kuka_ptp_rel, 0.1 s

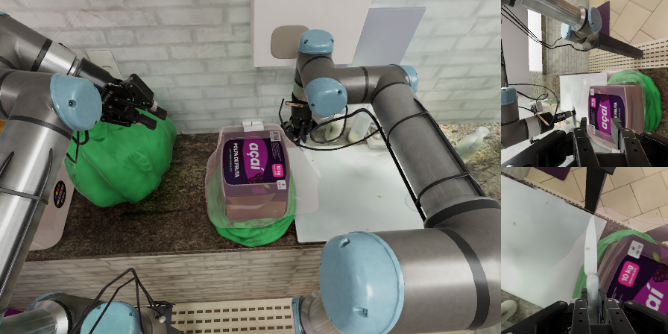R joints 91 -91 96 -92 -90 -23, 467 -171 295, -5 -1 -100, -41 91 2, 18. L joints 79 -108 94 -87 -134 -16, 363 181 514, 0 -71 -71, 1 71 -71, 36. Camera -91 -1 981, 56 -2 -83, -5 -100 0

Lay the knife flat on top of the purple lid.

R: PTP_REL {A1 1.89, A2 1.88, A3 -1.51, A4 0.68, A5 -0.22, A6 1.95}
R: GRIP(0.0)
L: PTP_REL {A1 -0.05, A2 -0.03, A3 0.05, A4 0.04, A5 0.00, A6 0.04}
L: GRIP(35.8)
